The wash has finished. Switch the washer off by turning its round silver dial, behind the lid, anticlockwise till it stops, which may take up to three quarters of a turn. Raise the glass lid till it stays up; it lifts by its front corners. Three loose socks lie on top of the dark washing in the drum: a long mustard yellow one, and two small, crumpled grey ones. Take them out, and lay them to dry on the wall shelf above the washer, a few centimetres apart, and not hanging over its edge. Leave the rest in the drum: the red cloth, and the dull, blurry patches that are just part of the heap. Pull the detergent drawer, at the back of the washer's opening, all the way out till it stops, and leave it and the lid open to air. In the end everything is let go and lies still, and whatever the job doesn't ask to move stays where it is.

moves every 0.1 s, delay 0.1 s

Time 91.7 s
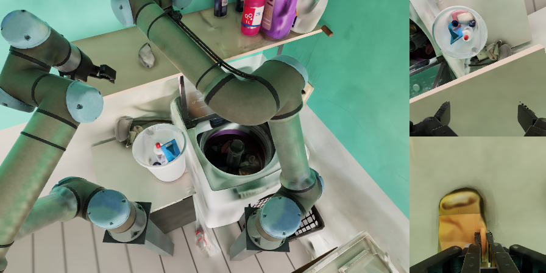C558 R462645461503596527408513463009 L411642394502588547400500506088

R500501498
R500501498
R500501498
R500501497
R500501498
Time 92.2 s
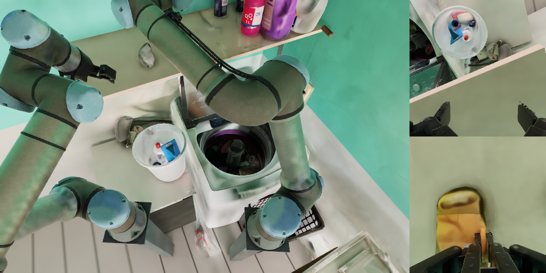C558 R462646460503596527408513463009 L411642394502588547400500506088

R500501498
R500501498
R500501498
R500500500
R500500500
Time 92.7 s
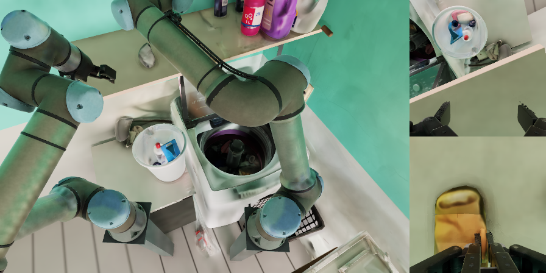C558 R462647459503596527408513463009 L411642394502588547400500506088

hold
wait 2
R500500500500500500540
R500500500500500500540
R500500500500500500540
R500500500500500500540
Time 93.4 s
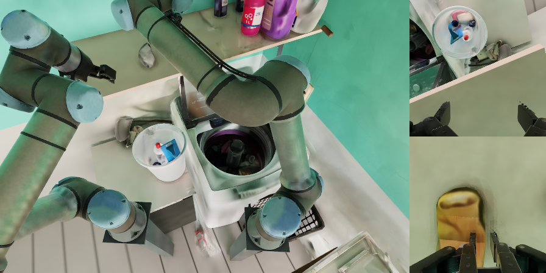C558 R462647459503596528408513463028 L411642394502588547400500506088

R500500500500500500540
R500500500500500500540
R500500500500500500528
R500500500500500500514
hold
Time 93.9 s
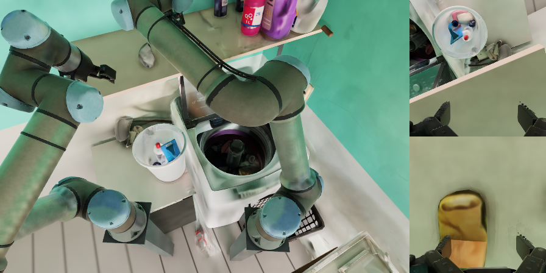C558 R462647459503596527408513463087 L411642394502588547400500506088

hold
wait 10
R500490499
R500480498
R499462497
R499454496
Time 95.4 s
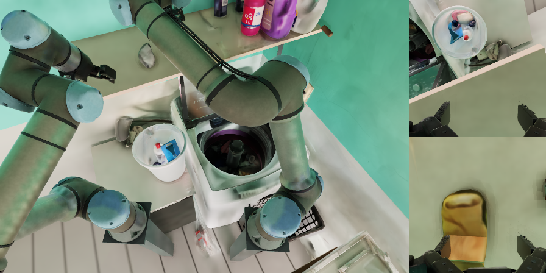C558 R462642459503596528408513463088 L411642394502588547400500506088

R499466498
R500486499
R500502501
hold
hold
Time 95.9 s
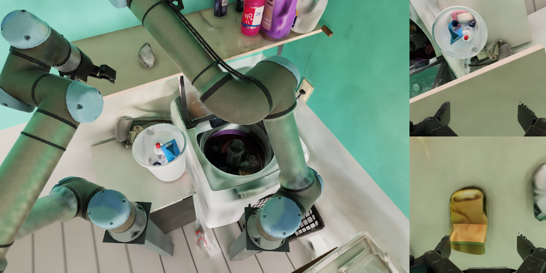C558 R461632458503596527408513463088 L411642394502588547400500506088

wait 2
R501500499
R503498493
R507495484500501500500
R511490473500502501500
R516489465499503501500
R521490458499504502500
R525493451499504502500
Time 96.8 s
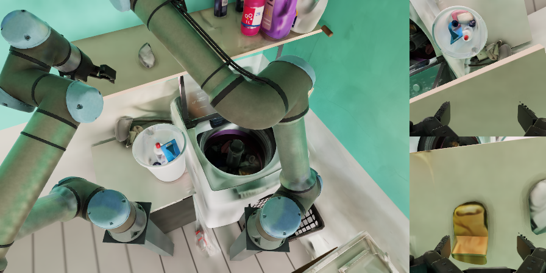C558 R466630448503596527407513466088 L411642394502588547400500506088

R531497445499504502500
R536501440499504501500
R541507438499505501500
R544514436499505501500
R548521436499505502500
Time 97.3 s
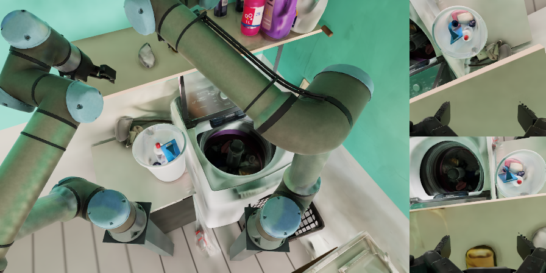C558 R481631423503597525405510472088 L411642394502588547400500506088

R550527436499505502500
R551534439499505501500
R550539443499505501500
R548542448500505501500
R545543453500504501500
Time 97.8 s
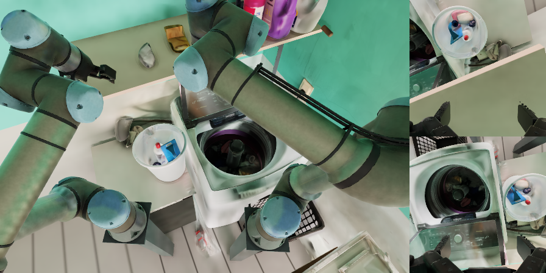C558 R503645395503597523402508480088 L411642394502588547400500506088

R541542458500504501500
R535539466499503501500
R528534472499503501500
R520526480
R513516487
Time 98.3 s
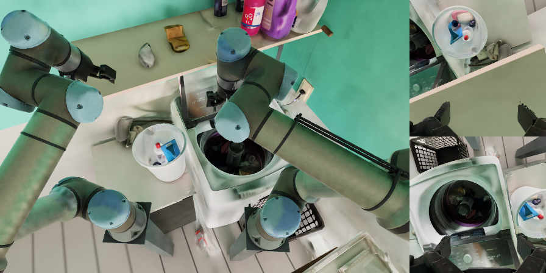C558 R519662378503597522401507485088 L411642394502588547400500506088

R506507495
R501502498
hold
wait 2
R501505502500501500500
R503517510499504500500
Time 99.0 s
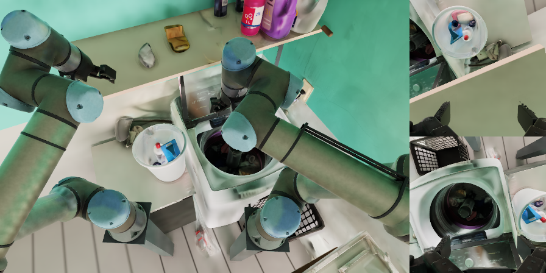C558 R521665376503597522401507485088 L411642394502588547400500506088

R508534521498507501500
R515551531497511502500
R524563535497513502500
R535571536497514502500
R545576532497514502500
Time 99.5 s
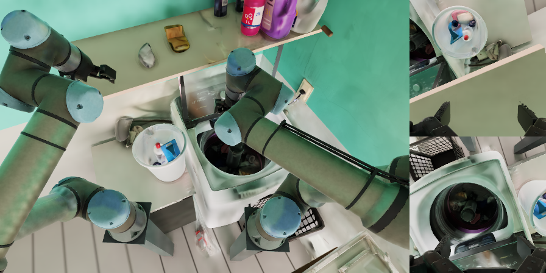C558 R527684387504598519400504499088 L411642394502588547400500506088

R552575525497515503500
R554569515498514503500
R550559507498512503500
R541546502499509502500
R527529500499506502500
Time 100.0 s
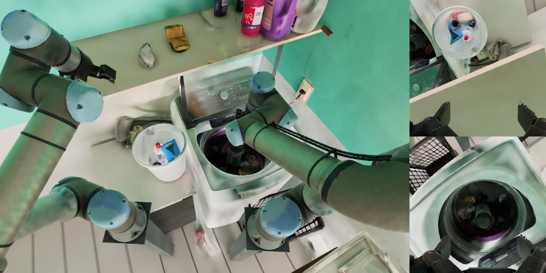C558 R550715395503599515402500520088 L411642394502588547400500506088

R513513499
R503503499
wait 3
R500501503
R499504510499501500500
R499510522499503500500
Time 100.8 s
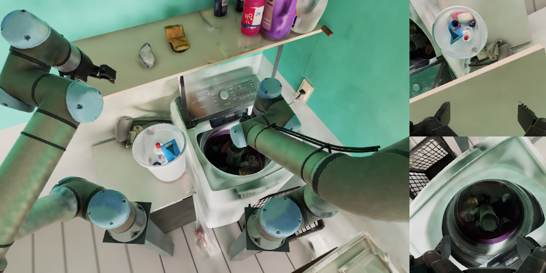C558 R555721395502599514403499524088 L411642394502588547400500506088

R499517534499505501500
R501526544499506501500
R503536551499507501500
R506547556499508501500
R511558558498508501500
